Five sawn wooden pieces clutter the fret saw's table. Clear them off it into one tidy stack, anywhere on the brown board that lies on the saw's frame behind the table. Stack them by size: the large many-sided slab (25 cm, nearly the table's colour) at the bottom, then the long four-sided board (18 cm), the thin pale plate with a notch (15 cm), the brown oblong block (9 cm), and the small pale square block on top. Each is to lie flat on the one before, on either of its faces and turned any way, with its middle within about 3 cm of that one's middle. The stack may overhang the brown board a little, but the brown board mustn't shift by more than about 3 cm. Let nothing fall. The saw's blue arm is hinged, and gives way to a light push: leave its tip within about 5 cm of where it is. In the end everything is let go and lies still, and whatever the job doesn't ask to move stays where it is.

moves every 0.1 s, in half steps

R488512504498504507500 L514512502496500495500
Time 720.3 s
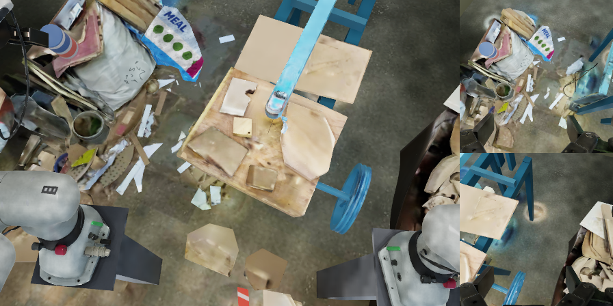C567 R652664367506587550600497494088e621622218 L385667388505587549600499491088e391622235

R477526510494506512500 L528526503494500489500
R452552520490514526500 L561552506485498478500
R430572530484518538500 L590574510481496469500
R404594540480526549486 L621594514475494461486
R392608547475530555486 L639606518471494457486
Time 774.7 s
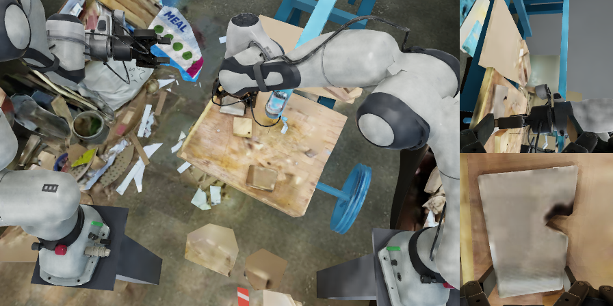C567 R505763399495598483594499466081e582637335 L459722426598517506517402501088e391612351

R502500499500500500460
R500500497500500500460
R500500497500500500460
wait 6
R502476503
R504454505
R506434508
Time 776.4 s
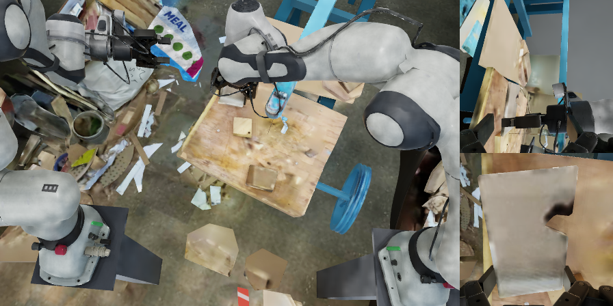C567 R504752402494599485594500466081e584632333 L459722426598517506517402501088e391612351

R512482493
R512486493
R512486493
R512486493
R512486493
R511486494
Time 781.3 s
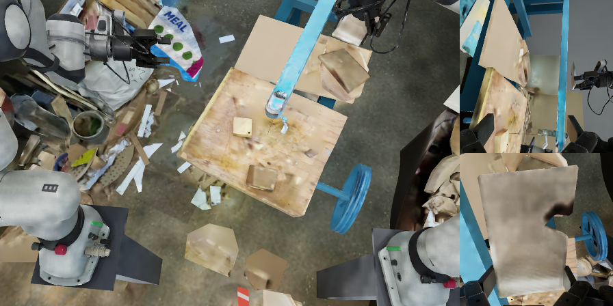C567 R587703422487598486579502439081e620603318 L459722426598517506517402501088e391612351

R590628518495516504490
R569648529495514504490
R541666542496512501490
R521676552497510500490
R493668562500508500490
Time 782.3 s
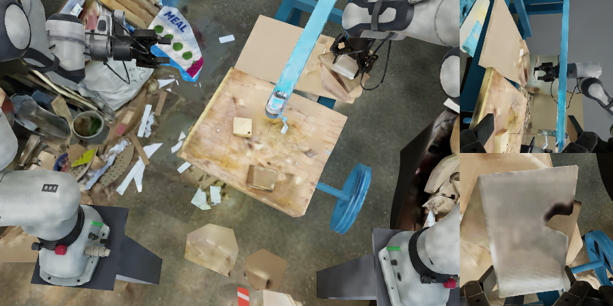C567 R598754431491599485574497433081e617620340 L459722426598517506517402501088e391612351

R476560534500506503490
R484546531500506503490
R487528528501506504490
R485516527501506504490
R487510526501506504490
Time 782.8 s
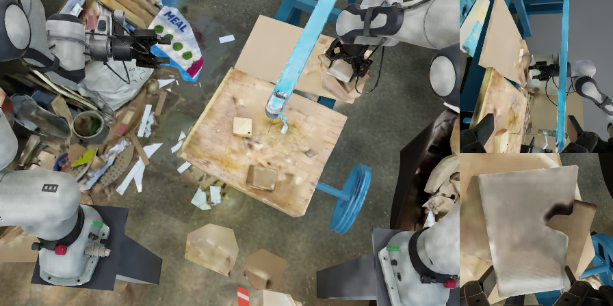C567 R597760432491599485574497433081e616625343 L459722426598517506517402501088e391612351

R486508524501506504490
R486508524501506504490
R487508523501506504490
R487508523501506504490
R487508523501506504490
R487508523500504503490
R486508521500504503490
R489510519
R491510515
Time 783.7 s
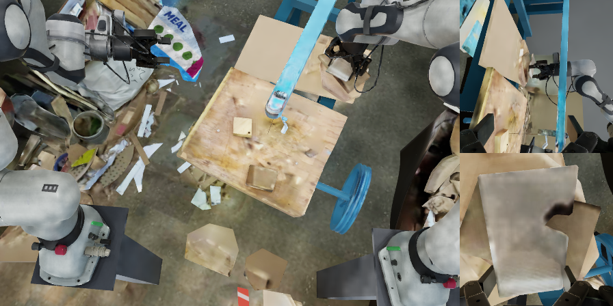C567 R596760433490599486574498433081e616625344 L459722426598517506517402501088e391612351

R492510512
R492508512
R492508512
R492508512
R492508512
R493506511
R495506507
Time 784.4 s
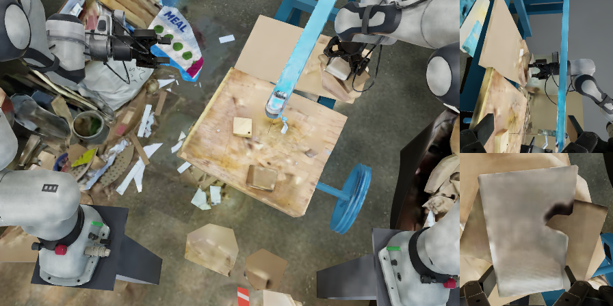C567 R595761434489598487573499432081e616626345 L459722426598517506517402501088e391612351

hold
hold
R503496498
R505496496
R503496498
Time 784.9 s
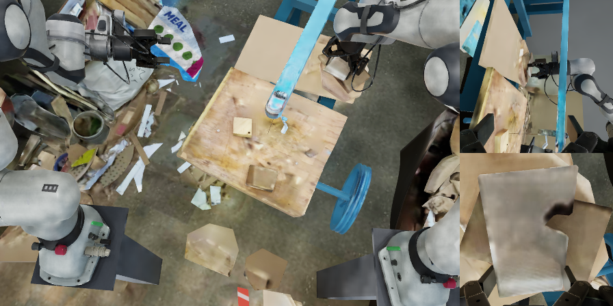C567 R595762435489598486573499432081e615627345 L459722426598517506517402501088e391612351

R503496498
R503496498
R502496496
R502498496
R502498496
hold
R500510497
R500520497
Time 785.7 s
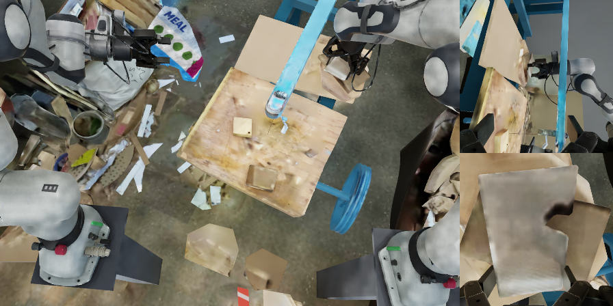C567 R595762435489598486573498432081e615627345 L459722426598517506517402501088e391612351

R500520497
R502516499
R500508503501500502514
R501502504503500500507
R501502504503500500507
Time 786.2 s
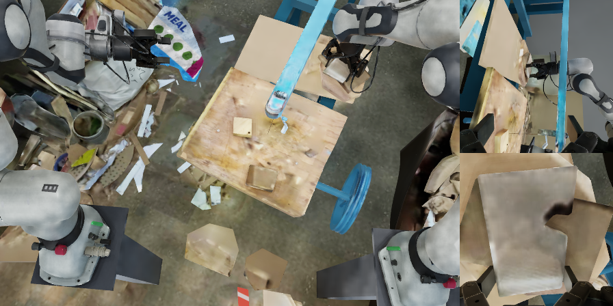C567 R595764434489598485573498432083e615629346 L459722426598517506517402501088e391612351

R502502503
R502502503
R502502503
R502502503
R502502503
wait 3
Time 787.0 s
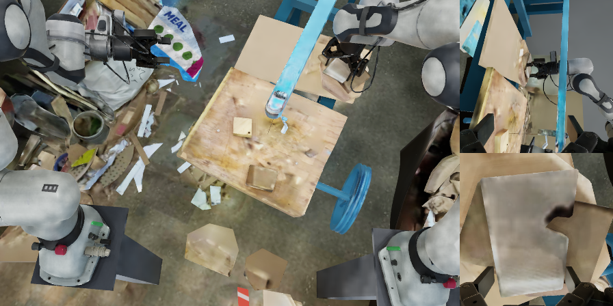C567 R595764435489598486573498431088e615628346 L459722426598517506517402501088e391612351

R500476497
R500450497
R503422485499494498500
R506400469498488497500
R511390420493472491500
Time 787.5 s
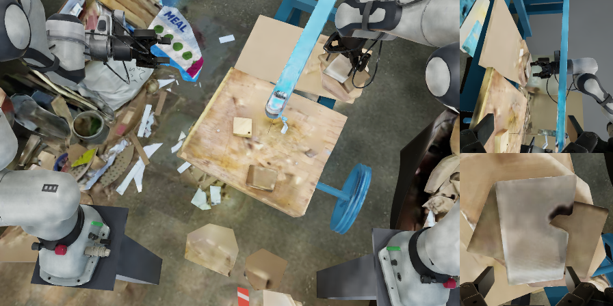C567 R595756436489598487574499433088e615625343 L459722426598517506517402501088e391612351

R520390377488456484500
R515392338485444481500
R507390319484438480500
R492390313485436481500
R483390314486434486500
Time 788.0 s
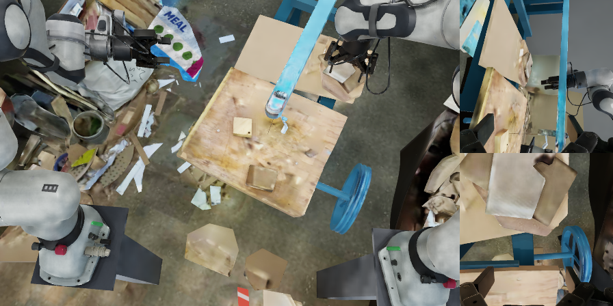C567 R592739412502597477592489462088e615610327 L459722426598517506517402501088e391612351

R468394318486434488500
R461398325487432490500
R451408332488430492500
R445416340488430492500
R438428345491428492500
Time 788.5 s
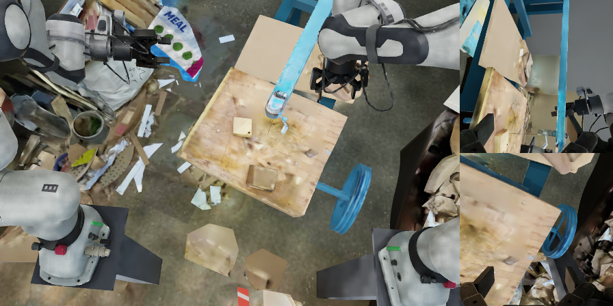C567 R576723382514595471599487504088e616599308 L459722426598517506517402501088e391612351

R435438350492428493500
R430452357493428495500
R428460361495426494500
R421476368496426495500
R416488375498426497500
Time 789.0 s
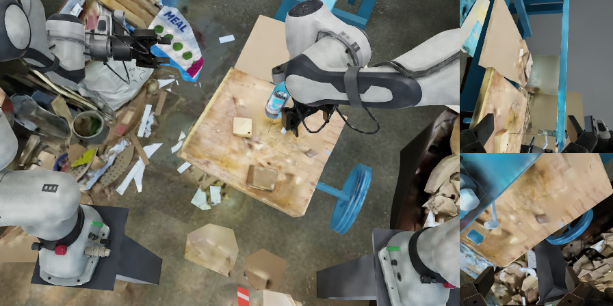C567 R555717355524594474588491547088e614596297 L459722426598517506517402501088e391612351

R414508385498426497500
R410524393500426497500
R413548413502428499500
R412572434500428500500
R424594468498434501500
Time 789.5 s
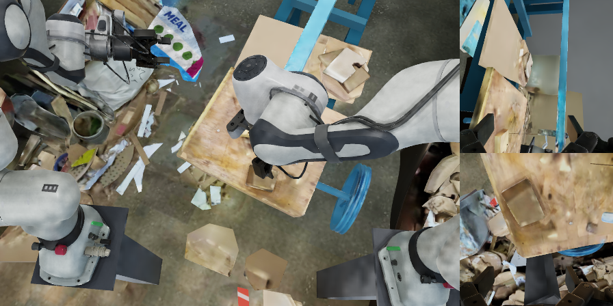C567 R536721334529594483562495578088e608597295 L459722426598517506517402501088e391612351

R431606496497440500500
R446608528497450500500
R456606545496456498500
R470594549496462498500
R482584548499468498500
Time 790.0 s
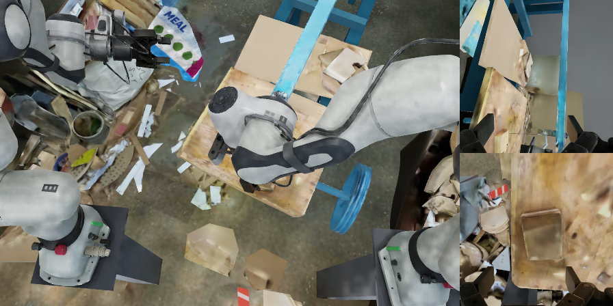C567 R526743333532594488534501594088e594606307 L459722426598517506517402501088e391612351

R497570538502478499500
R510560528503484498500
R516542520506490498500
R515530516506492498500
R512514516506492498500
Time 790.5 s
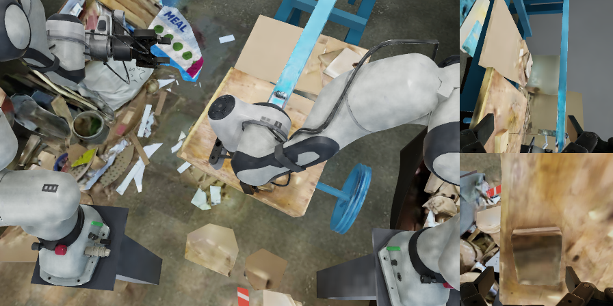C567 R526754335532594488529503596088e589611312 L459722426598517506517402501088e391612351

R512506516506492498500
R511500514506492498500
R510498515507492499500
R510498515507492499500
R511498514506492498500
R512498516506492498500
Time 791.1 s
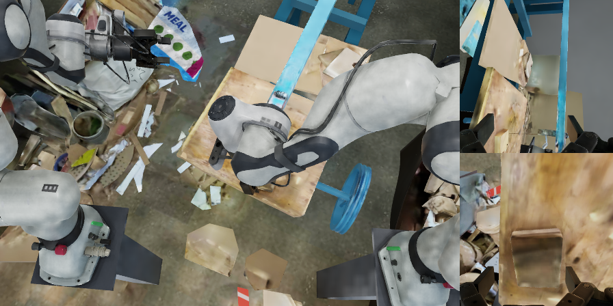C567 R526754335532594488529503596088e589611313 L459722426598517506517402501088e391612351

R512498516508492497500
R512498516508494497500
R513498513506494498500
R513498513506494498500
R513498513506494498500
R513498513506494498500
R513498513506494498500
R511498511506494498500
R508498507
R504496502
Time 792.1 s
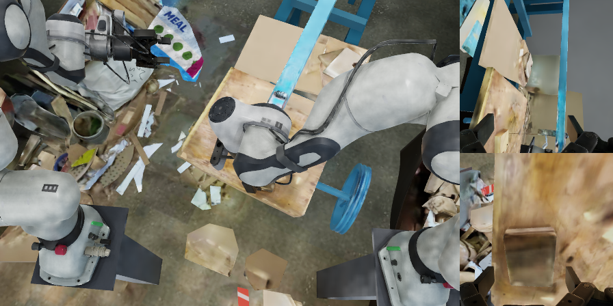C567 R527755337533594491526500597088e589611313 L459722426598517506517402501088e391612351

R502496499
R502496499
R502496499
R502496499
R500496497
R500494497
R502494499
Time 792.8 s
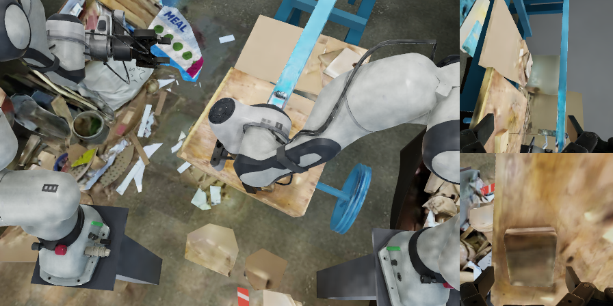C567 R527755337534594491525500597088e589611313 L459722426598517506517402501088e391612351

R501496502
R501496502
R501496502
R503496500
R503496500
R500510500500502500500
R498526501500504500500
R498534501
R498542501
R498536501
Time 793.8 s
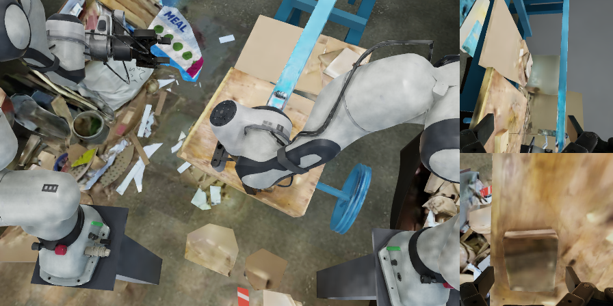C567 R527757337533594491526500597088e589612314 L459722426598517506517402501088e391612351

R497528502
R497518505500502500460
R495512507502502499460
R496510508502502499460
R498510507502502499460
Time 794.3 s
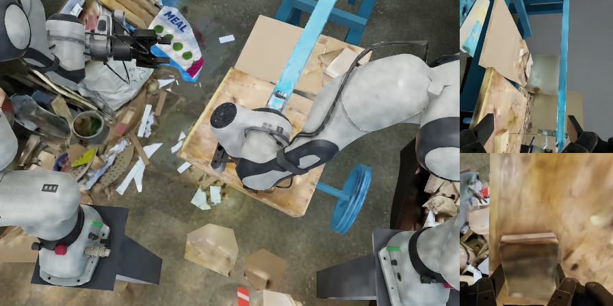C567 R527759337533594491527500596063e588613315 L459722426598517506517402501088e391612351

R497510505499500498460
R497510505499500498460
R497510505499500498460
R497510505
R497510505
R497510505
R497510505
R497510505
R497510505
R491488507
R485464510
R481446508
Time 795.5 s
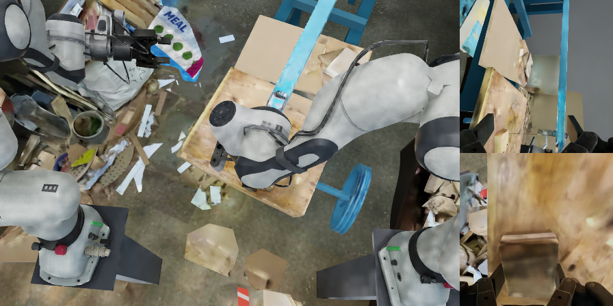C567 R526758338533594492527499596063e588613315 L459722426598517506517402501088e391612351

R480432503
R483432498
R489434489
R495446484
R499458480
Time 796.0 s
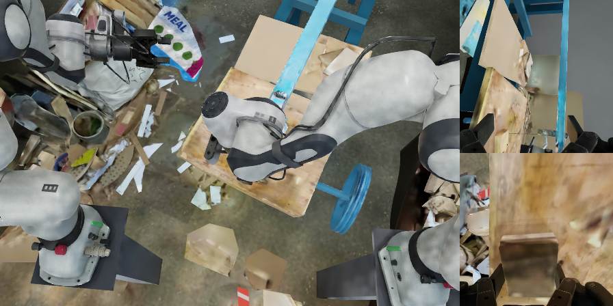C567 R523752341533594493527497596063e589612314 L459722426598517506517402501088e391612351

R503466478
R503470478
R503472478
R503472478
R503472478
R503472478
R503472478
R502472480
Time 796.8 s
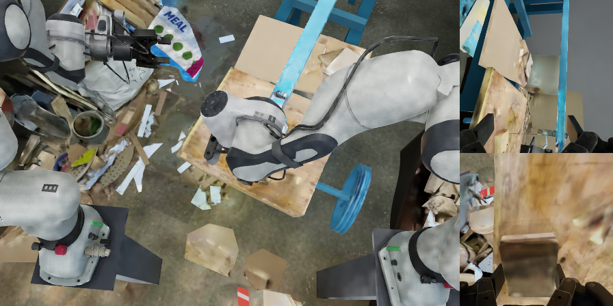C567 R523750340534594492527499596063e589612313 L459722426598517506517402501088e391612351

R503478488
R504488492
R505496493
R506502495
R506502495
R506502495
R506502495
R506502495
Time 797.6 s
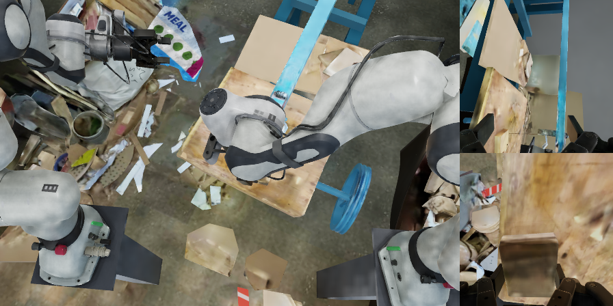C567 R523747339534594491526499596063e590610312 L459722426598517506517402501088e391612351

R506502495
R505502496
hold
hold
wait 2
R514500489504508502490
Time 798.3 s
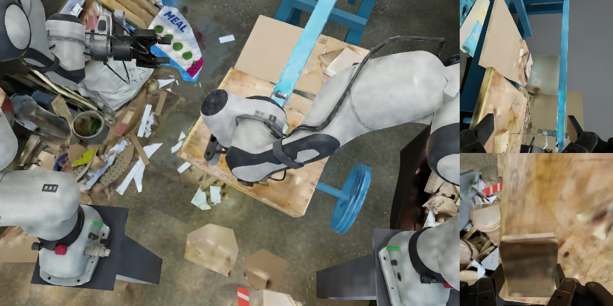C567 R524748338534594491527500596063e591610311 L459722426598517506517402501088e391612351

R530502476506514501490
R558504454511528501490
R582506435516538500490
R610506423520552502490
R632504419525562503490
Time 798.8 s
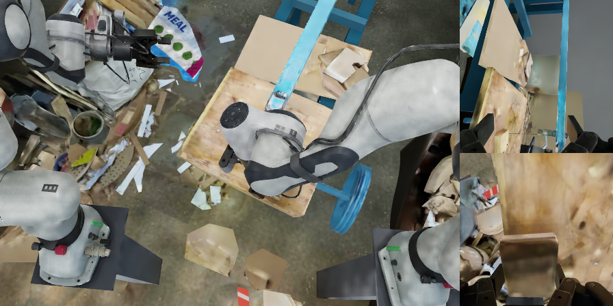C567 R533750329533594488542496591063e595605307 L459722426598517506517402501088e391612351

R640500435527568505490
R643496455527572505490
R635492493525572503490
R623490523524574504490
R605490552521576507490
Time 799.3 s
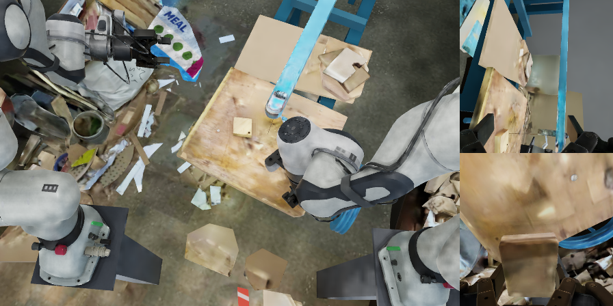C567 R559751320528595487576486563063e610596292 L459722426598517506517402501088e391612351

R593490569518576506490
R580492588515576506490
R569492601514576504490
R556494616512576506490
R548496628509576505490
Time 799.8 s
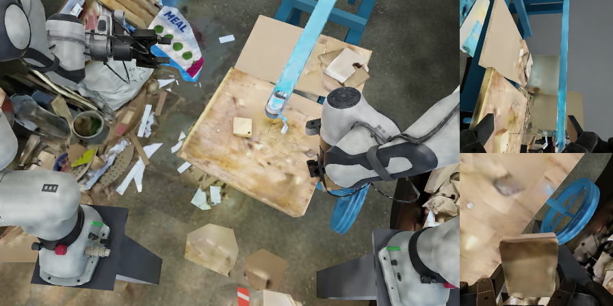C567 R578749337517597483598485514063e619594290 L459722426598517506517402501088e391612351

R539496640509576505490
R531498652507576505490
R525504664504576505490
R523514671502576506490
R525522679501576504490
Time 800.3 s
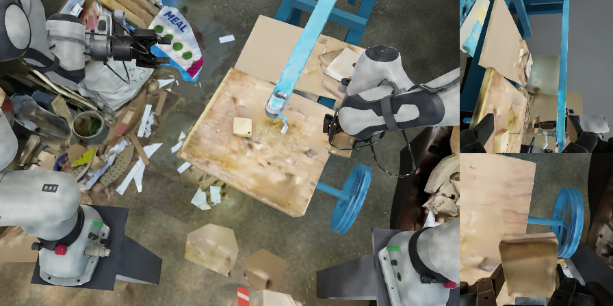C567 R586746361505598483595491471063e621595297 L459722426598517506517402501088e391612351

R526526684498576504490
R527526688498576504490
R528526690497576505490
R528526690496574508490
R531526690495574509490
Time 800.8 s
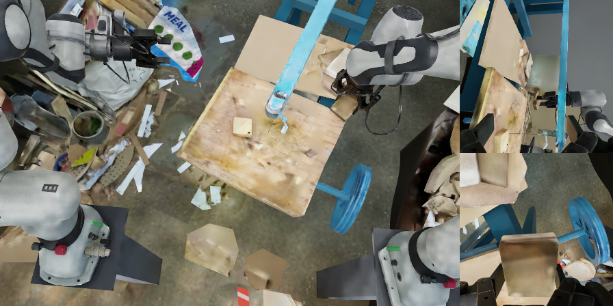C567 R593746396489599487567498426063e620601315 L459722426598517506517402501088e391612351

R530526686494572512490
R530528680494568512490
R528530667493564513490
R525530654493560513490
R521530636493554513490
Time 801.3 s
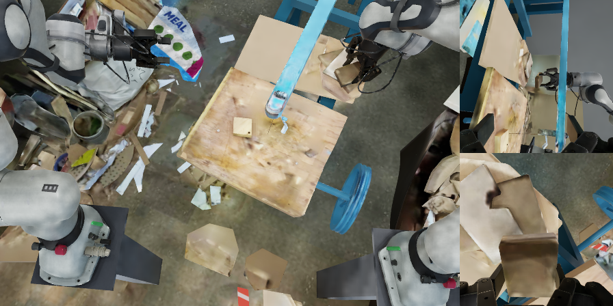C567 R600746424474596494531502405063e622611330 L459722426598517506517402501088e391612351

R520530625492550512490
R516530607492544512490
R513530594492540512490
R509546567491528507490
R505562545492518503490
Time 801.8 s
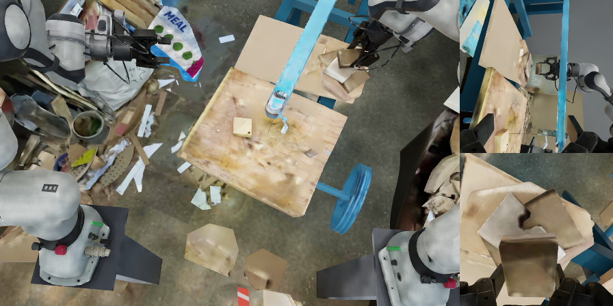C567 R603748440466594499507502400063e624618339 L459722426598517506517402501088e391612351

R501566527493510501490
R499564521494506499490
R499548521
R499534521
R499526521
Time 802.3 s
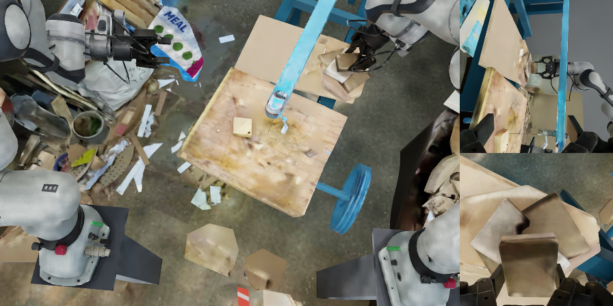C567 R603754440466594497506499400063e624622342 L459722426598517506517402501088e391612351

R499522521
R499522521
R499524518
R499524518
R499524518
R499524518
R499524518
R499524518
R499526518
R500524516
R500520513
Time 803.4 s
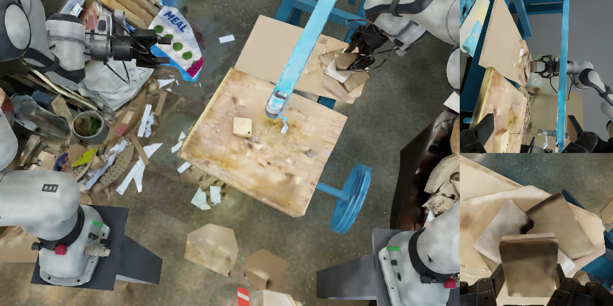C567 R602755442466594498505499400063e623623344 L459722426598517506517402501088e391612351

R500514510
R501508507
R501506507
R501506507
R502506506
R501506504
R501506504
R501506504
R501506504
R501506504
R501506504
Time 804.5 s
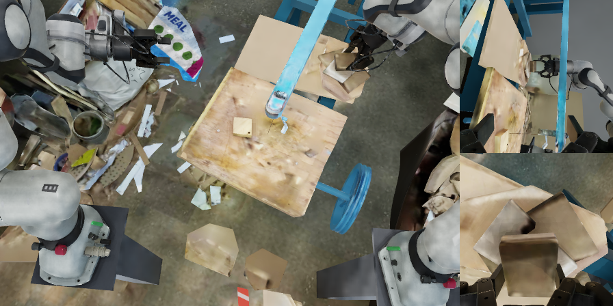C567 R602756442466594498504499400063e623624344 L459722426598517506517402501088e391612351

R501506504
R502506503
R502504503
hold
hold
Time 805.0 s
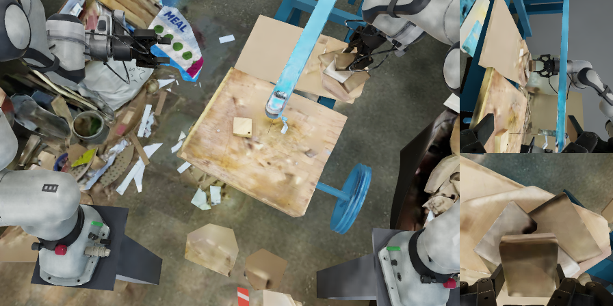C567 R602757443466594498504499400063e623625345 L459722426598517506517402501088e391612351

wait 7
R502504499
R502510499
R502510499
R502508499
R502506499500498500525
R503504500500498500525
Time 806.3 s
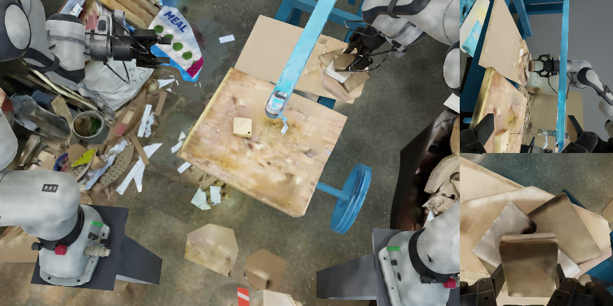C567 R602757443466594498504499400066e623626345 L459722426598517506517402501088e391612351

R503502500500498500525
R503502500500498500519
R502504499500498500506
R502504499
R502504499
R502504499
R500504497
R500504497
R500504497
R502504499
R502478499
R502452499
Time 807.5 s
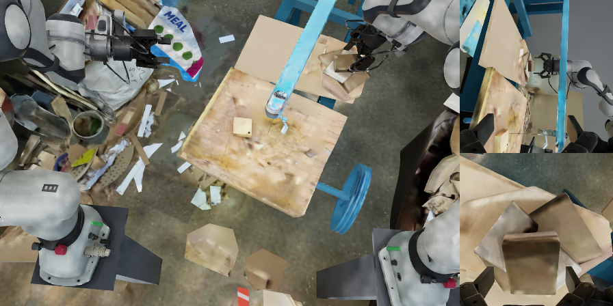C567 R602757443465594498504499400088e624625345 L459722426598517506517402501088e391612351

R499418493502492499500
R501392482500486497500
R497364461505468493500
R494348444508454491500
R486344424510440490500
